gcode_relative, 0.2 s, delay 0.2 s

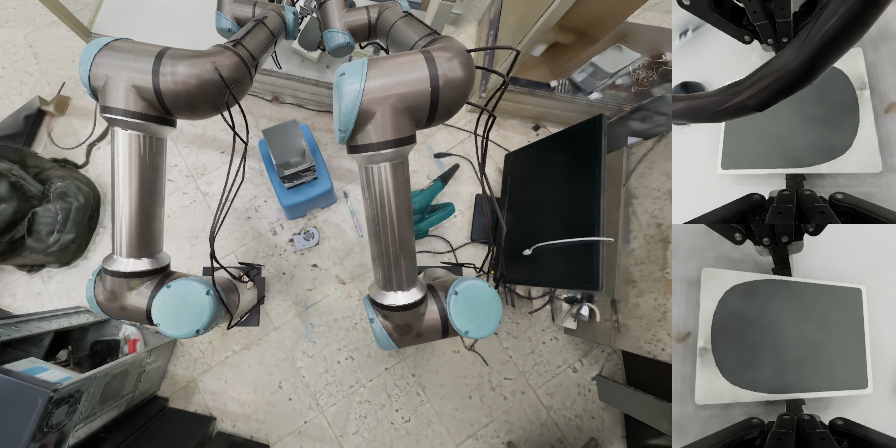R 844 10 23, 30 1 -96, 85 -47 26, 0. L 899 125 21, 20 -48 -86, -80 43 -42, 1. Camera 78 -10 838, 16 0 -99, 0 -100 0

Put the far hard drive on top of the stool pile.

T1 G91 G1 X0.1 Y0.3 Z4.3 A0.0 B0.0 C0.0 S0.4
T2 G91 G1 X-0.1 Y0.3 Z3.8 A0.0 B0.0 C0.0 S0.0
